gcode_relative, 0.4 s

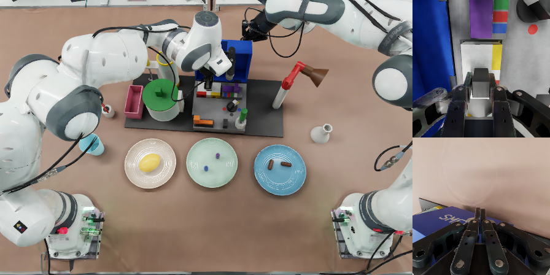R 665 -117 142, 3 53 -85, -6 -84 -53, 0. L 493 24 88, -1 -2 -100, -100 7 1, 22. Camera -81 26 1034, 34 1 -94, 0 -100 -1

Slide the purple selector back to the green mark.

T1 G91 G1 X0.0 Y0.0 Z0.0 A0.0 B0.0 C0.0 S0.3
T2 G91 G1 X-0.5 Y0.5 Z-1.0 A0.1 B0.0 C0.0 S47.1
